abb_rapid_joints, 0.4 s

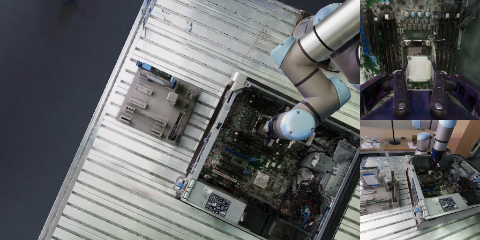R joints 62 -105 142 -128 -91 65, 331 -28 90, 1 0 -100, -100 3 -1, 41. Camera 481 -278 1494, -4 -2 -100, -40 92 0
MoveAbsJ [62.0,-104.6,141.9,-128.0,-90.7,64.6], vmax, fine, tool0;
g_MoveTo 41.2;

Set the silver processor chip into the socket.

MoveAbsJ [62.0,-102.7,143.2,-131.0,-90.7,64.6], vmax, fine, tool0;
g_MoveTo 26.6;
